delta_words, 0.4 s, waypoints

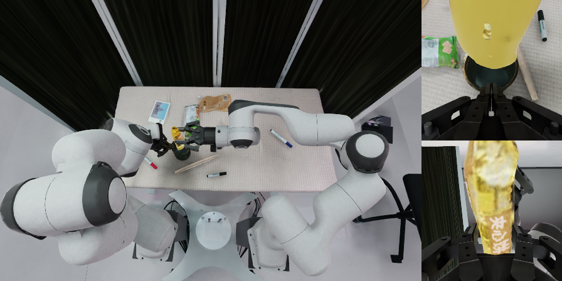R -122 904 389, -100 5 2, -2 0 -100, 43. L -180 1019 384, 52 85 10, 16 2 -99, 1. Camera 1139, 1 93 38, 100 -1 0

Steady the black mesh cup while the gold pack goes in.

R left 11 down 63 away 1 tipright 3 close 40 L left 2 down 10 away 1 tipnear 1 tipleft 2 close 1
